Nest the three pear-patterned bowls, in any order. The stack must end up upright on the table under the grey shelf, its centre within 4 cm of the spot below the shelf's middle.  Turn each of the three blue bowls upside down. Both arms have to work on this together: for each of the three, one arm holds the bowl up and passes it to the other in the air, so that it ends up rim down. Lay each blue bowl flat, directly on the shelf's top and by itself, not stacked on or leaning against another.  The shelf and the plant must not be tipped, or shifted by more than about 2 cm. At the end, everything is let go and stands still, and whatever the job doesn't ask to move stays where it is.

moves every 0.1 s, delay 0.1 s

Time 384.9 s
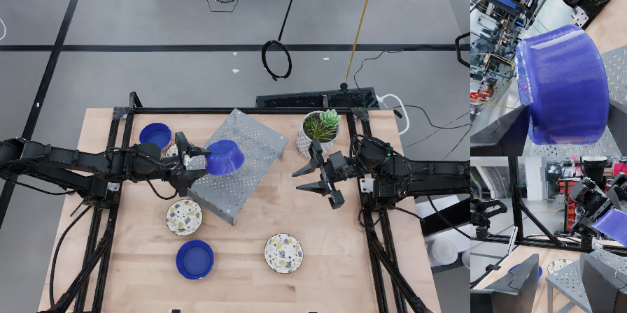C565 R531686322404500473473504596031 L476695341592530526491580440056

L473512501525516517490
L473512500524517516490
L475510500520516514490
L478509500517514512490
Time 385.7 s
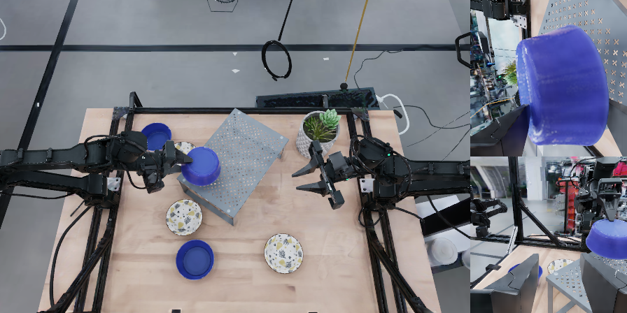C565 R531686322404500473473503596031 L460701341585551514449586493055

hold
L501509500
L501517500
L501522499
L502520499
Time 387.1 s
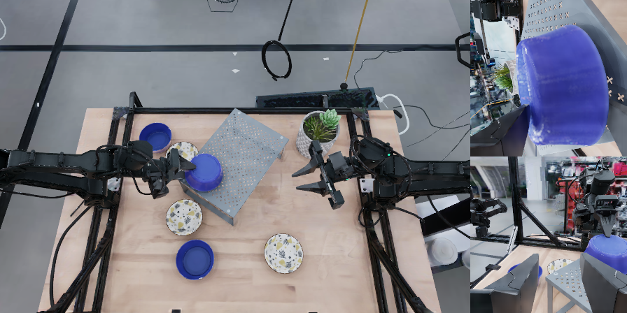C565 R531686322404500473473503596031 L461712340585551514450586493055

L500501500500500500511
hold
hold
hold
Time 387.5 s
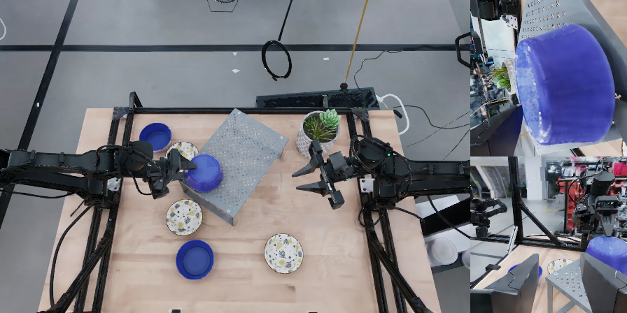C565 R531686322404500473473503596031 L461712340585551514449586493066

hold
L490500499
L480501497
L465509504497496506500
L454515512495492511500
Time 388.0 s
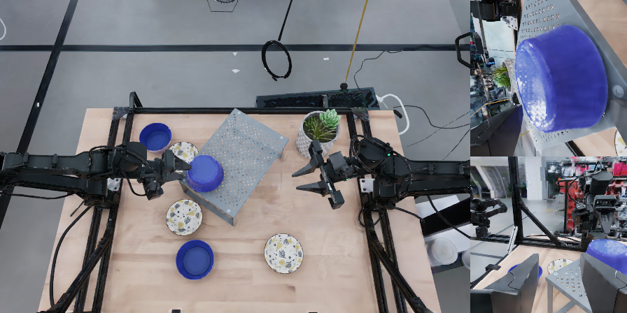C565 R531686322404500473473503596031 L456712340585551514449586493066

L452521526489483516500
L456524534485477519500
L460522537482472518500
L462521534481472515500
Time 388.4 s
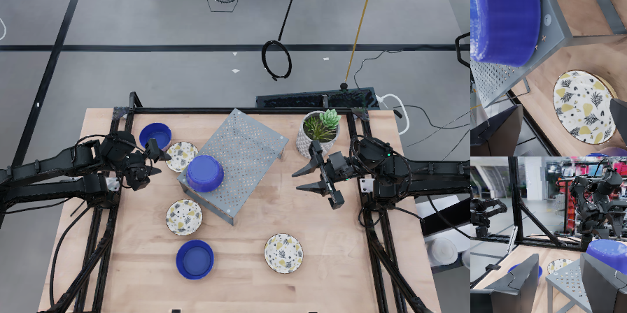C565 R531686322404500473473503596031 L437719350567570524438571465066

L465519532480471511500
L466519531480470510500
L467517529480470507500
L467517529481469505500
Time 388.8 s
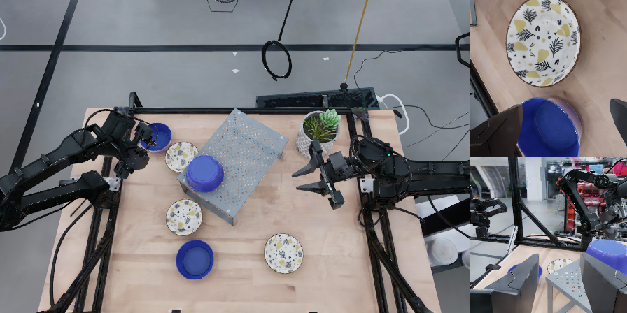C565 R531686322404500473473503596031 L422727363544586525452546425066

L473515524483474503500
L478512521486478501500
L488506511492489500500
L496502504497496500500
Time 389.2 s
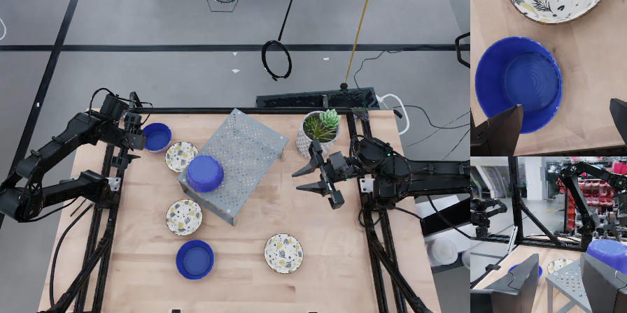C565 R531686322404500473473503596031 L412733371533593517479525405066

hold
hold
hold
hold
L503509501500500500464
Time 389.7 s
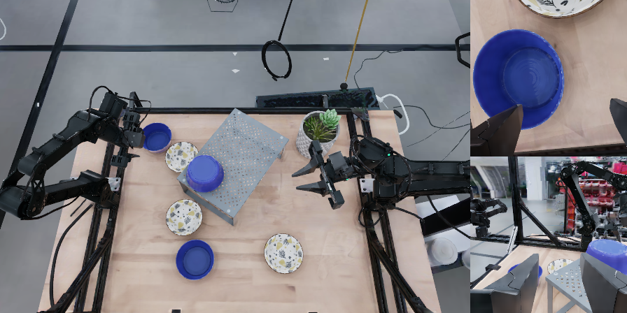C565 R531686322404500473473503596031 L411733371533593516481524405066

L507517503500500500464
L511527505500500500476
L514533506500500500494
L511528505
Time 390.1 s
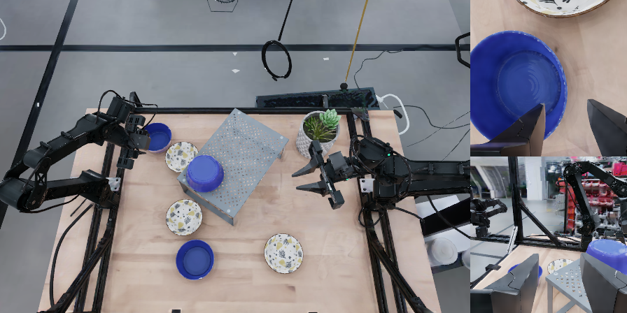C565 R531686322404500473473503596031 L415741373533593516481524405032

L508520504
L504510502
L501504500
hold
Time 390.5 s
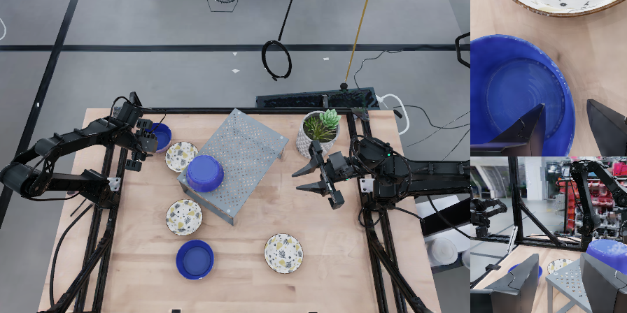C565 R531686322404500473473503596031 L418748374533593517480524405031

hold
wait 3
R500500501500500500540 L500500500500500499469
R500500500500500500540 L500500500500500499469
R500500500500500500538 L500500500500500500482
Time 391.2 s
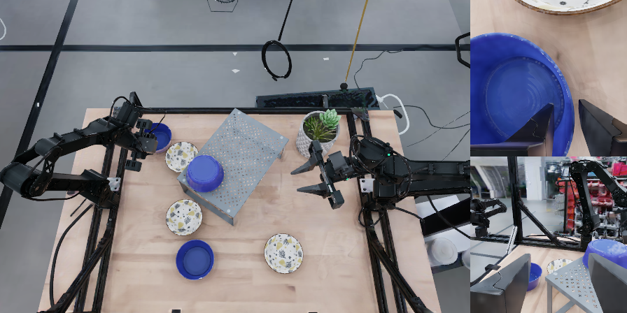C565 R531686322404500473474503596053 L417748374533593517481524405011

R500500499500500500518
R500499500500500500507
hold
hold
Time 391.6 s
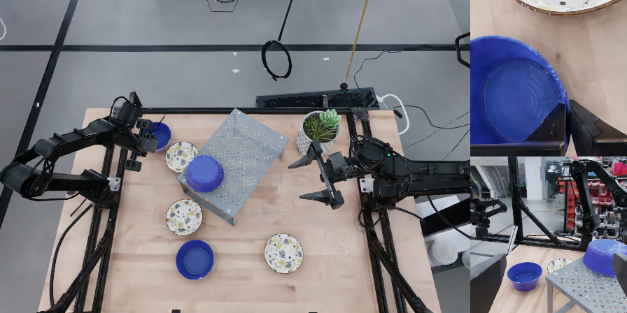C565 R531686322404500473473504596080 L417748374533593517481524405003

hold
R492499499500498501500 L498490502
R484498499500496501500 L496480504
R472497498500492501500 L496461500503499498498
R464498498501490500500 L497448494504499496498
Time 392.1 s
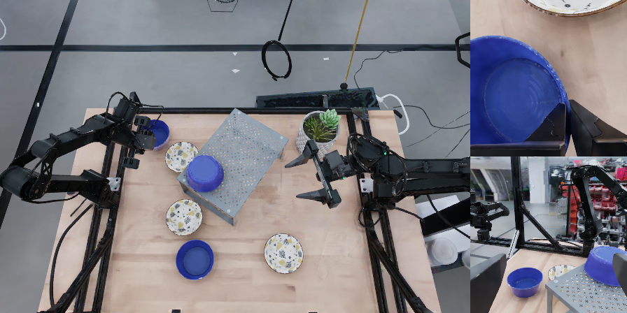C565 R529684322404498471471502596080 L416744375533593516481523405003

R460498497501488500500 L508448476506498490498
R460499497500488500500 L516455460507498485498
R468500497500491500500 L521460452505501480498
R476500498500493500500 L521459452503504478498
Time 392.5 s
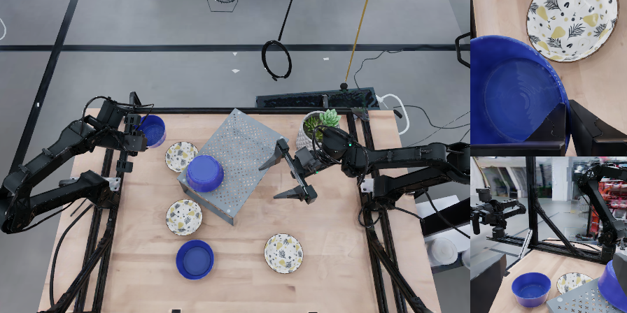C565 R511685320410499455455503589080 L420723364547585525487535407003

R487500500500496500500 L524460452500508476498
R496500500 L527461452497511475498
L532463452492513474498
L536465452488515474498
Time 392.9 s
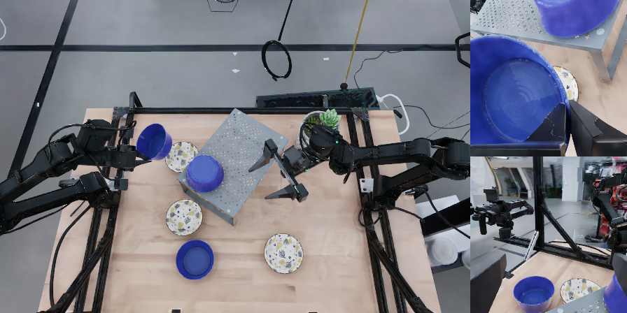C565 R507685320413499451451503587080 L431707345575563518489539409002

L539468453483514475498
L541470453480513476498
L543471454477512477498
L544471456475511478498
